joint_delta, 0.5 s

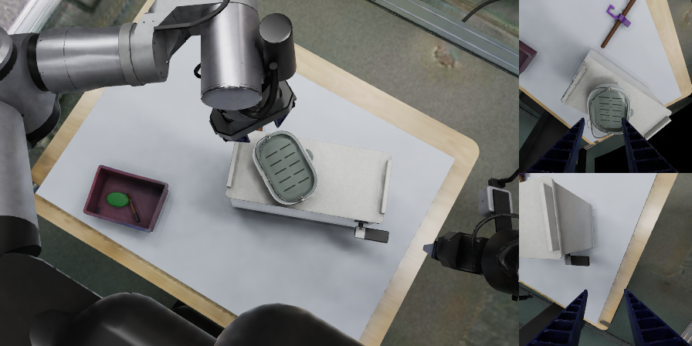R joints -45 -62 50 -99 -81 66 -70, 350 -188 194, 6 34 -94, 33 -89 -31, 49. L joints -55 58 -43 -109 75 90 -24, 358 162 281, 4 -10 -99, 83 -54 9, 50. Camera 149 44 1125, 17 10 -98, 50 -86 0

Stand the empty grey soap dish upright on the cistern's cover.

R500500500500500500500502 L516565504489538469539501
